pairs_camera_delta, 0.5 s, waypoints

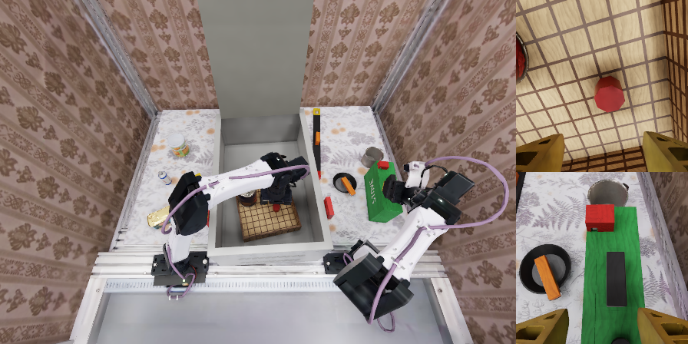R 454 46 721, 10 -26 96, 99 9 -8, 44. L 63 108 799, 4 48 88, 100 1 -5, 50. Camera 845, -3 -50 -87

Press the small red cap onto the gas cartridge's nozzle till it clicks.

R: position x=+10 y=+3 z=+7 rotation rx=+0.0 ry=+0.1 rz=+0.2 grip=-1 | L: position x=+6 y=+1 z=+6 rotation rx=-1.0 ry=+0.0 rz=-0.2 grip=-1
